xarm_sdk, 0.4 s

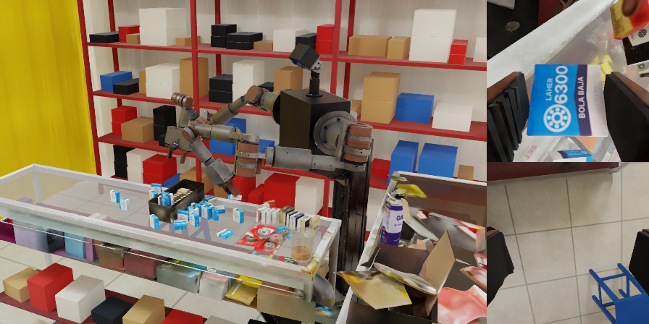R 460 -446 14, 25 2 -97, 62 -77 14, 72. L 361 142 57, -51 35 -78, -3 91 42, 42. Camera 896 1742 801, -32 -88 -34, -94 34 0
right.set_servo_cartesian([459.6, -446.3, 13.9, 171.5, -11.9, 40.4])
right.set_gripper_position(850)
left.set_servo_cartesian([360.8, 142.3, 57.4, 151.5, -27.2, -164.5])
left.set_gripper_position(501)

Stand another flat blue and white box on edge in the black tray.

right.set_servo_cartesian([461.4, -445.4, 15.7, 171.5, -12.0, 40.4])
left.set_servo_cartesian([449.1, 132.7, 98.3, 153.0, 3.6, -156.1])
left.set_gripper_position(445)
